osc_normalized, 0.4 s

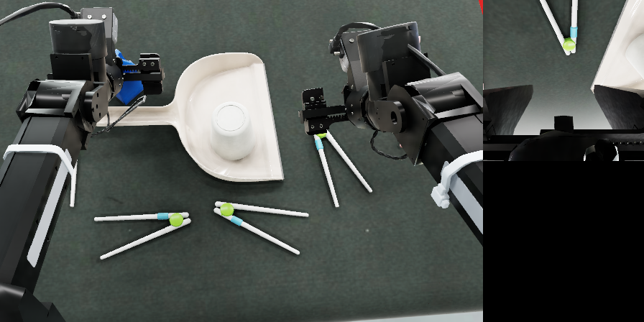R 553 -154 101, 47 11 -88, -10 99 7, 77. L 666 187 64, 66 -5 -75, 7 100 0, 84. Camera 264 18 707, 33 -3 -94, -8 -100 0

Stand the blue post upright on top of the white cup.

[0.024, -0.290, -0.112, -0.022, 0.133, -0.236, -0.84, 0.003, -0.008, 0.000, 0.000, 0.000, 0.000, -1.00]
